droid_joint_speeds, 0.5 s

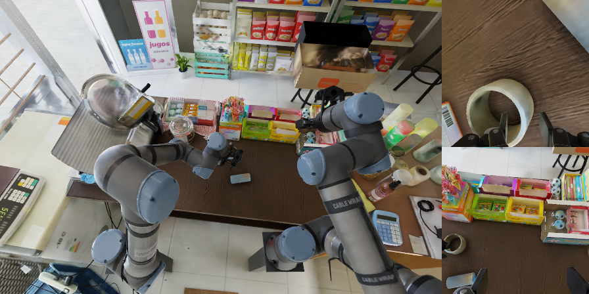R joints -72 -53 -112 -77 81 17, 374 -400 429, 48 -1 -88, -2 -100 0, 88. L joints -122 -115 -114 -21 90 90, 457 -104 50, 28 -18 -94, -80 50 -33, 41. Camera -120 -49 1085, 53 -2 -85, -1 -100 1

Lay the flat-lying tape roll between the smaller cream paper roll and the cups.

[0.00, 0.00, 0.00, 0.00, 0.00, 0.00, 0.00, 0.00, 0.12, -0.01, -0.11, 0.00, 0.00, 0.09]
